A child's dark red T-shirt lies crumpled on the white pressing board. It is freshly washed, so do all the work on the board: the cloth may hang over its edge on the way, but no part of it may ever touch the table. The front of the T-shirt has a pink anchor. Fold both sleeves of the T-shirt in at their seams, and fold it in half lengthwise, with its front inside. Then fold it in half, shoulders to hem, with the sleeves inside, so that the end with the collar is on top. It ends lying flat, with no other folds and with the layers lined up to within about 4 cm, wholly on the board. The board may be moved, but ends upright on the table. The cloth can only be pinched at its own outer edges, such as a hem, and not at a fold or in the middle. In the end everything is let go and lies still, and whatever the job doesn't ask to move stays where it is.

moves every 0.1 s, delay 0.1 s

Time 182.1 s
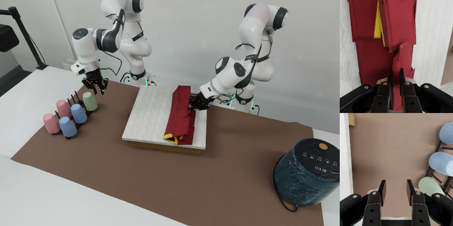C547 R402702475500600500400500506036e435623589 L527716454443582512419442512012e627624540

L513527499498500508490
L510524498498500506490
L506518497498500505490
L503514496498500504490
L499509496498500503490
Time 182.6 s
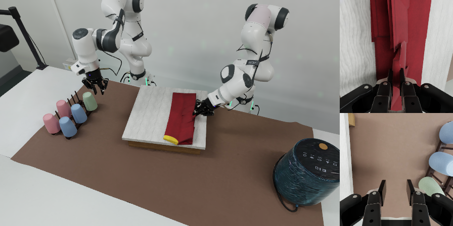C547 R402702475500600500400500506036e435623589 L533725454439578513423437512012e628623539

L497506496498500503490
L495504496498500502490
L495504496498500502490
L495504495498500502490
L495504495498500502490
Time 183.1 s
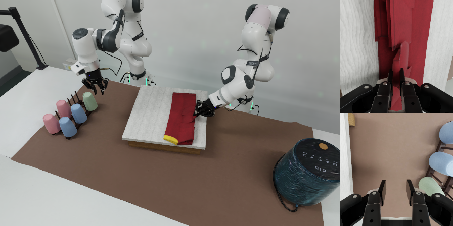C547 R402702475500600500400500506036e435623589 L533725454438577513424437512012e628623539

L496504496
L497503497
L498501498
hold
L499498499
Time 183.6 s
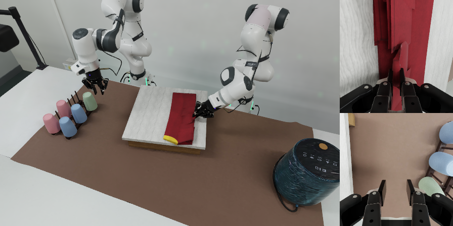C547 R402702475500600500400500506036e435623589 L533727454437577512424436513012e627623538

L499497500
L499498500
L499498500
L499498500
L499498500
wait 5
L500499500500500500524
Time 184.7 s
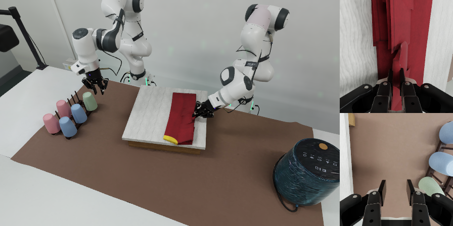C547 R402702475500600500400500506036e435623589 L532726453437577511424436513012e627623538

L500499500500500500524
L500500500500500500524
L501500500500500500516
hold
hold
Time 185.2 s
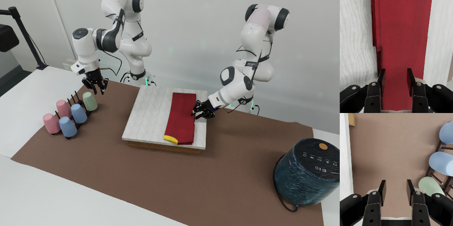C547 R402702475500600500400500506036e435623590 L532726453437577511424436513036e627623538

hold
hold
hold
hold
hold
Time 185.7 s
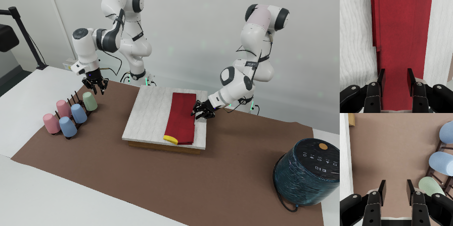C547 R402702475500600500400500506036e435623590 L532726453437577511424436513037e627623538

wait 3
L503494500
L504489500
L505481498498504500500
L505475495497508500500
L500478489493518500500
L495485483490526500500
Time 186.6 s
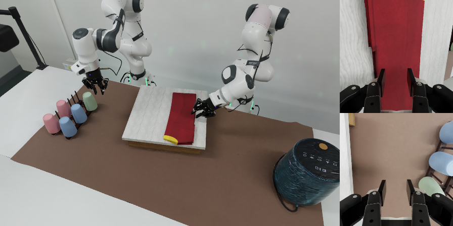C547 R402702475500600500400500506036e435623590 L532720452436575513427434519037e627623537

L488495476488533500500
L481504470487538500500
L477510466486540498500
L474513463486541497500
L473513462485541496500
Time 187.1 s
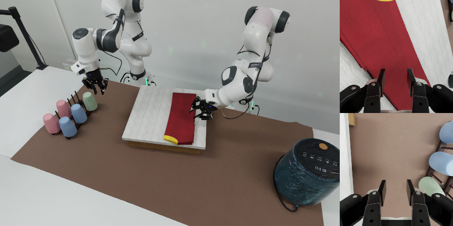C547 R402702475500600500400500506036e435623590 L527717445443578526447441561037e622624525

L473512463484541494500
L472511465483541493500
L471509467482540492500
L471509467481540492500
L472508466481539491500
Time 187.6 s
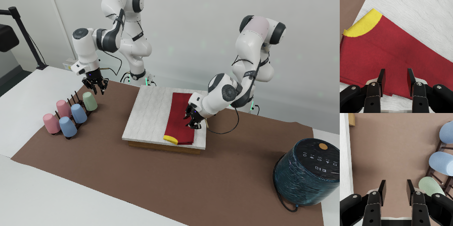C547 R402702475500600500400500506036e435623590 L518719434463588530484462591037e612629508

L474509465480538489500
L474508463479537487500
L474508463478536486500
L473508463478535486500
L476511466480530487500
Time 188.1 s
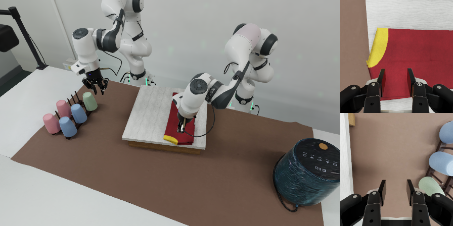C547 R402702475500600500400500506036e435623590 L509720424488598515527488596037e602636498

L479513469482526489500
L486519476488518491500
L492522481492511494500
L496525485495506496500
L498526486496503498500
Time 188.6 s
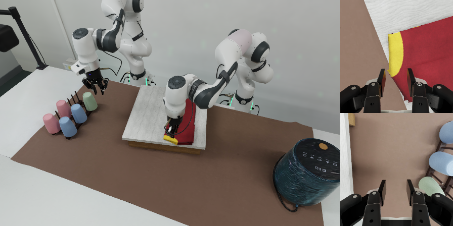C547 R402702475500600500400500506036e435623590 L504725419498600504547498588037e595641494

L499524488496502498500
L500523490496502498500
L501519492497502498500
L502515493497501498500
L502511493497501498500
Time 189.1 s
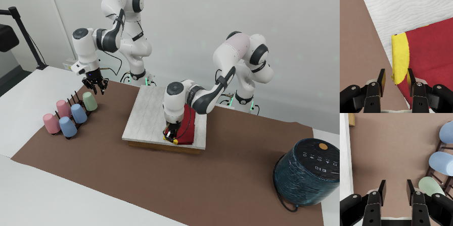C547 R402702475500600500400500506036e435623590 L503731418499600503548498588037e594643493

L502508493496501498500
L502507493496501498500
L502507493496501499500
L502507494497501499500
L502506496
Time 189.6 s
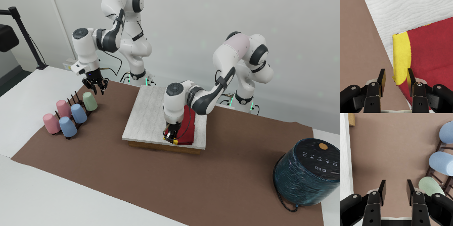C547 R402702475500600500400500506036e435623590 L503732416499600501549499587037e594643492

L501504497
L500502498
hold
hold
hold
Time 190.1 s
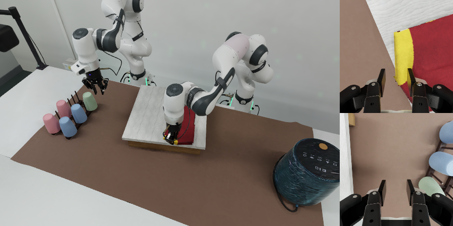C547 R402702475500600500400500506036e435623590 L503733416500600500549500587037e594643492

hold
L500500500500499500464
L500500500500499500464
L500500500500499500464
L500500500500499500479
L500500500500500500489
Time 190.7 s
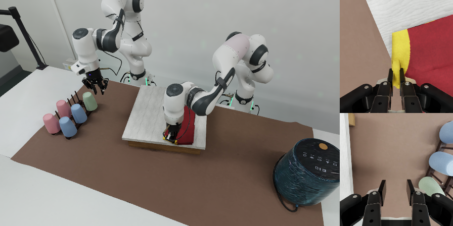C547 R402702475500600500400500506036e435623590 L503733416500600500549500587012e594643492

L500500500500500500488
L500500500500500500488
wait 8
L500494501500498500490
L500488501500496500490
L501475505500493500490
L502462508499490500490
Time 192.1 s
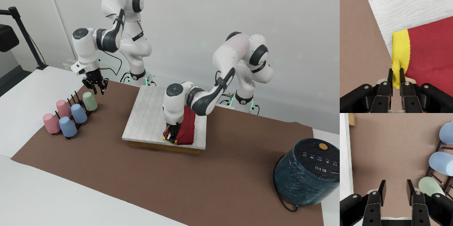C547 R402702475500600500400500506036e435623590 L503732416499600500546500589012e594642493

L506452520498487500490
L509446530497485500490
L513445542495484500490
L516447552494484500490
L521450558492486501490
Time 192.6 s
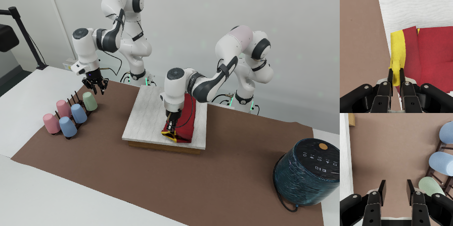C547 R402702475500600500400500506036e435623590 L502715423497600495528506596012e599636501

L524452561491487501490
L526456562489489501490
L525459562487490502490
L524464563486492503490
L524467564486494504490
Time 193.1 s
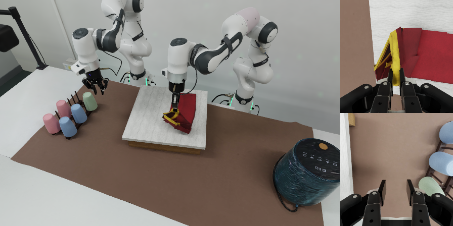C547 R402702475500600500400500506036e435623590 L506699442498598483514518597012e610627518

L524472565486496504490
L524476566486497503490
L524483567486498503490
L523489567486499503490
L522499566487500503490
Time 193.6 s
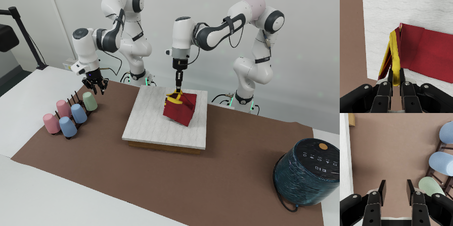C547 R402702475500600500400500506036e435623590 L511689470495593464509536593012e625624538

L521506564488500503490
L520516558490500503490
L519523553492500503490
L517531545493500502490
L515535539494499502490
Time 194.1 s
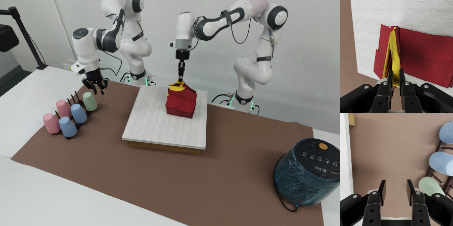C547 R402702475500600500400500506036e435623590 L515697494493588453508547588012e635625550

L513537533494499502490
L512537529494500503490
L510534524495500503490
L510532521496500502490
L509527516497500502490
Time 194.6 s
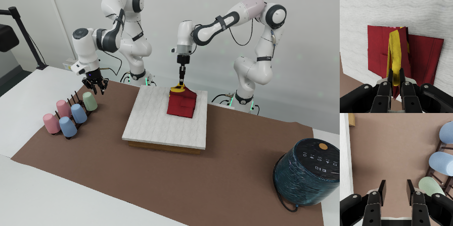C547 R402702475500600500400500506036e435623590 L517714506493585449508552585012e637627554

L507524513
L505520510
L504518508
L502514505
L501511503
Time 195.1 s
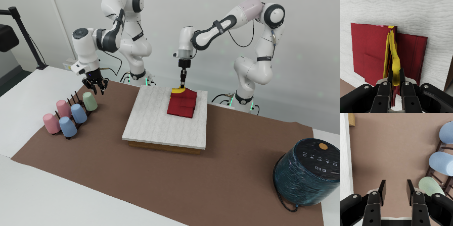C547 R402702475500600500400500506036e435623590 L519723511492584447508554584012e637627556

L500506501
L499502499
L499499498
L499498498
L499498498
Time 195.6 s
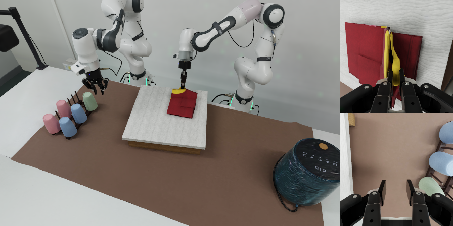C547 R402702475500600500400500506036e435623590 L519725511492584447508554584012e637627556

L499498498
L499498498
L499498498
L500498498
L500498499
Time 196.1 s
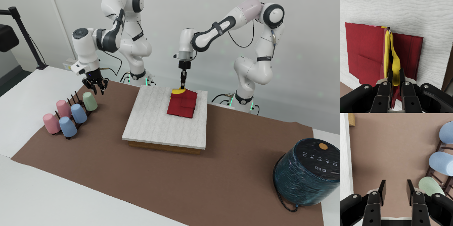C547 R402702475500600500400500506036e435623590 L519725511491584447507554584012e637627556

hold
hold
hold
hold
hold
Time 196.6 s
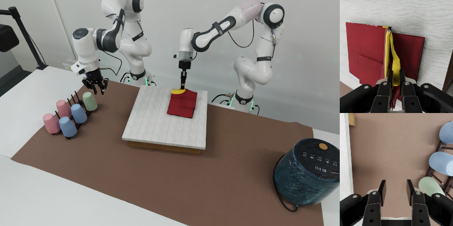C547 R402702475500600500400500506036e435623590 L519725511491584447507554584012e637627556

hold
hold
hold
hold
hold
hold
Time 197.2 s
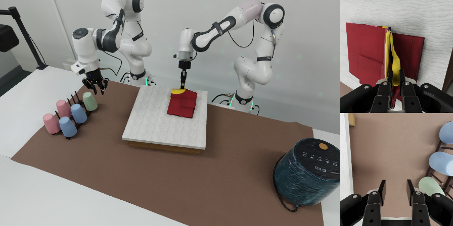C547 R402702475500600500400500506036e435623590 L519725511491584447507554584012e637627556

hold
hold
hold
hold
hold
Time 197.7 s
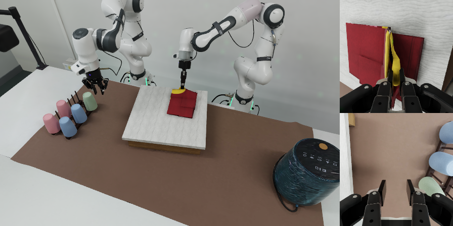C547 R402702475500600500400500506036e435623590 L519724511491584447507554584012e637627556

L501500500500500500525
L501500500500500500525
L501500500500500500525
L501500500500500500516
hold
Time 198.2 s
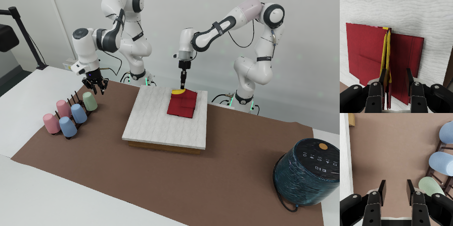C547 R402702475500600500400500506036e435623590 L519724511491584447507553584036e637627556

hold
hold
hold
hold
hold
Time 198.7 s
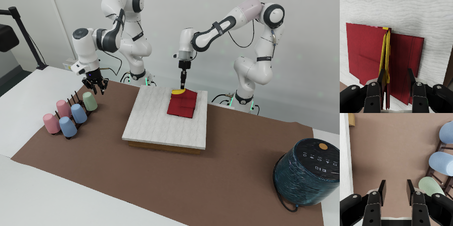C547 R402702475500600500400500506036e435623590 L519724511491584447507553584036e637627556

hold
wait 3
L501495501
L501491502
L505481502
L508473502
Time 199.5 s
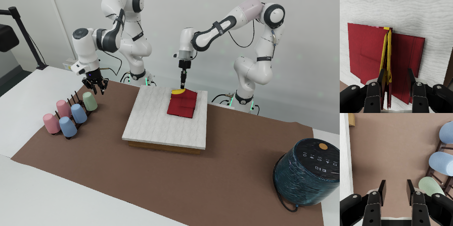C547 R402702475500600500400500506036e435623590 L519723511491584446507554584036e639627556

L518467495
L526465489
L538466479
L546469472
L550474470
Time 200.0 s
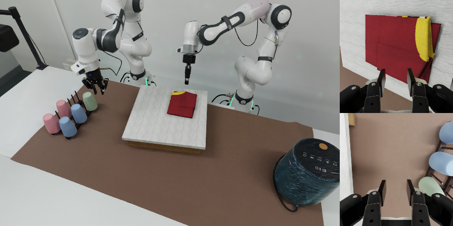C547 R402702475500600500400500506036e435623590 L528709504491584446507555583036e650631559

L550477471
L541484478
L532489485
L519496494
L510501500
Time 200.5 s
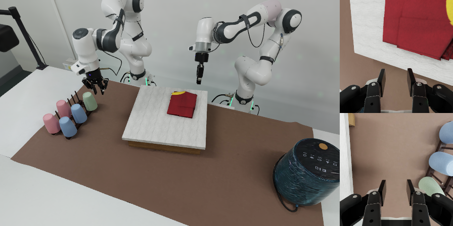C547 R402702475500600500400500506036e435623590 L542701493491583445506555583036e663637562

L504504504
L501505504
L501505504
L501505504
L500504503
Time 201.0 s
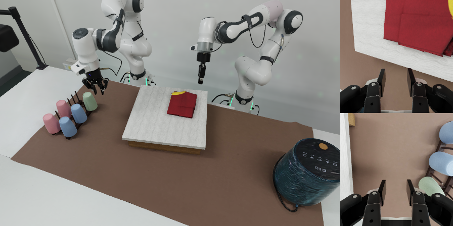C547 R402702475500600500400500506036e435623590 L543701494491584446506555584036e665638563

L500502502
hold
hold
hold
hold
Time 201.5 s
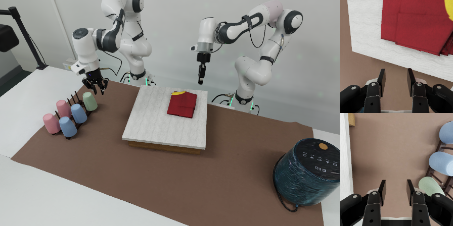C547 R402702475500600500400500506036e435623590 L543702494491584447507553584036e665638563

hold
hold
hold
hold
hold
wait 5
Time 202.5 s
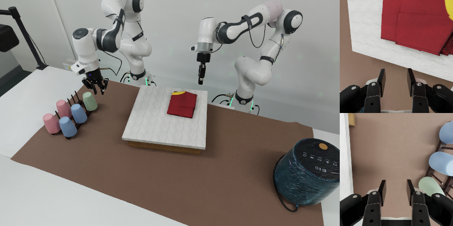C547 R402702475500600500400500506036e435623590 L543702494491584447507554584036e665638563

done
